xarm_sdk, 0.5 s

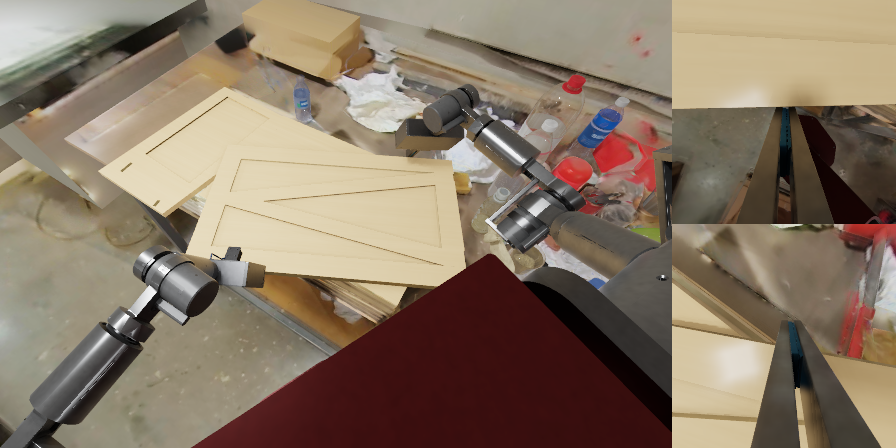R 503 -580 147, 43 -11 -90, -46 -88 -11, 0. L 397 -32 136, 21 -32 -92, -63 -77 12, 0. Base. Head -31 57. Camera 47 -42 803, 46 -29 -84, -53 -85 1
right.set_servo_cartesian([502.9, -579.8, 146.8, -173.1, -25.2, -30.2])
right.set_gripper_position(0)
left.set_servo_cartesian([397.4, -31.8, 136.0, 172.7, -21.4, -36.6])
left.set_gripper_position(0)
base.move(0.0, 0.0, 0.0)
head.move(-31.4, 57.2)

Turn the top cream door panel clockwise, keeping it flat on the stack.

right.set_servo_cartesian([475.1, -574.0, 146.3, -174.5, -21.1, -30.3])
left.set_servo_cartesian([415.9, -17.6, 135.3, 174.9, -21.8, -37.2])
